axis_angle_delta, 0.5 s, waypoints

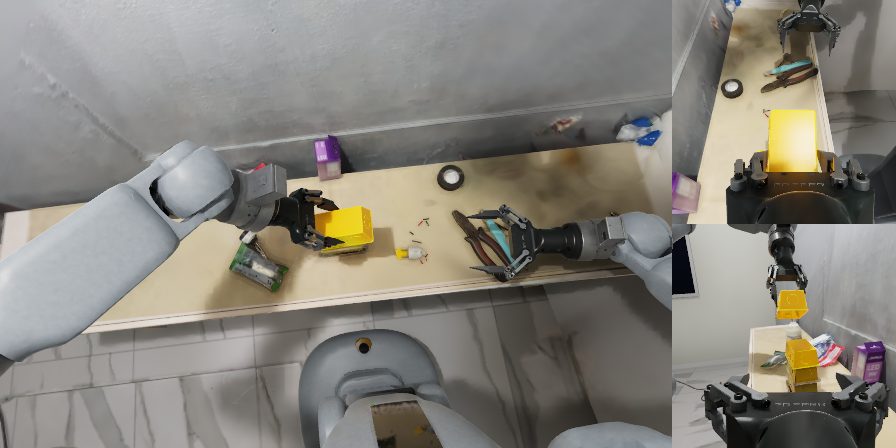R 349 -206 190, 15 97 -17, 99 -16 -5, 101. L 399 45 247, -6 -63 -77, -100 4 4, 60. Camera 228 54 906, 26 0 -97, -12 -99 -3

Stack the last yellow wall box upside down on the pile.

right position: 0.0 0.0 0.0; rotation: -0.30 -0.71 0.63 0.1; gripper: 10.2
left position: 2.1 7.3 -4.6; rotation: 0.99 -0.09 0.12 24.2; gripper: 1.9
